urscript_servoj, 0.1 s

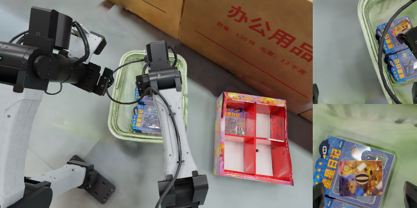R joints 44 135 136 -67 -1 -3, 398 183 147, 29 30 -91, 73 -69 0, 85. L joints 24 78 97 -83 7 12, 265 295 297, 45 7 -89, 18 -98 2, 98. Camera 148 2 783, 28 20 -94, 58 -81 0
servoj([0.7620, 2.3586, 2.3775, -1.1619, -0.0178, -0.0469]) # right
rq_move(34) # right
servoj([0.4232, 1.3598, 1.6945, -1.4549, 0.1193, 0.2073]) # left
rq_move(0) # left

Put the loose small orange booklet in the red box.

servoj([0.7648, 2.3529, 2.3429, -1.1185, -0.0204, -0.0440]) # right
rq_move(35) # right
